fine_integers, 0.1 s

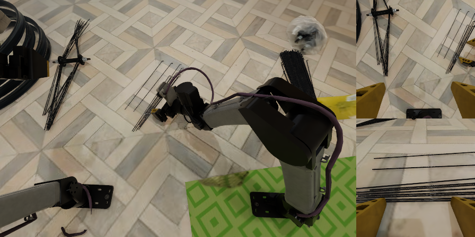R 367 94 12, 43 77 -46, 87 -49 0, 94. L 275 371 296, 45 -1 -89, 1 -100 2, 94. Camera 53 1 553, 40 3 -91, 4 -100 -1
36694,9359,1168,-19950,-11716,-12093,9440,27497,37119,29611,30408,225,7178,9439

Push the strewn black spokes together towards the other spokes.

37710,10406,-1508,-20821,-11852,-11486,9440,27495,37117,29613,30406,225,7178,9440
